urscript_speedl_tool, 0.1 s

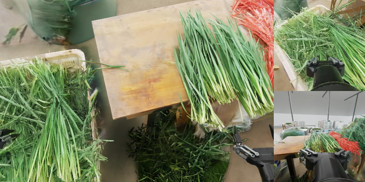R 343 703 215, -3 23 97, 100 0 4, 104. L -459 903 244, 24 87 43, 87 1 -49, 27. Camera 820, 0 91 42, 100 0 0

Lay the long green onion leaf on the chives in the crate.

speedl(in_tool([0.000, 0.000, 0.000, 0.00, 0.00, 0.00]), a=5) # right
rq_move(0) # right
speedl(in_tool([0.210, 0.050, -0.142, -0.18, 0.01, 0.30]), a=5) # left
rq_move(186) # left
